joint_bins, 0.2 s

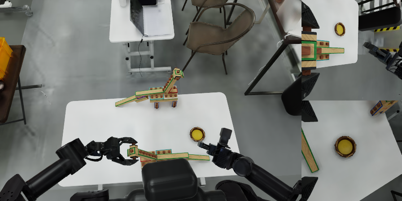R joints 37 -68 -3 -137 -107 14 -56, 312 -298 232, 44 -1 -90, -34 -93 -16, 102. L joints -16 83 -44 -130 42 6 -38, 279 101 344, 1 -84 -55, -100 -2 1, 86. Camera 7 38 1464, 45 -2 -89, -7 -100 -1

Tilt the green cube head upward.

128 128 128 128 128 128 128 251 123 119 129 120 129 144 131 203
